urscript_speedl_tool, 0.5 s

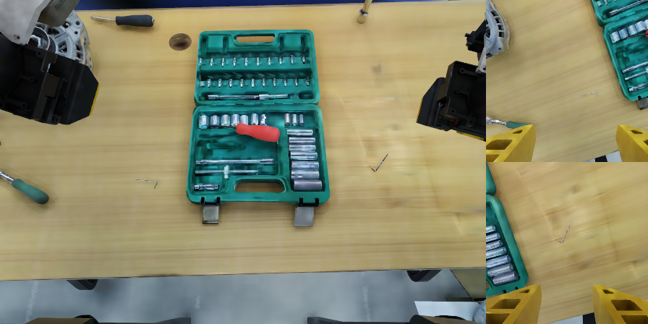R 261 375 218, 3 96 28, 96 6 -28, 35. L -212 299 222, 7 91 42, 94 7 -32, 57. Camera 578, -1 92 40, 100 1 0

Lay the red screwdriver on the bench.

speedl(in_tool([-0.023, -0.007, 0.102, -0.09, -0.19, 0.27]), a=5) # right
rq_move(162) # right
speedl(in_tool([0.014, 0.044, 0.042, -0.06, -0.03, 0.31]), a=5) # left
rq_move(103) # left
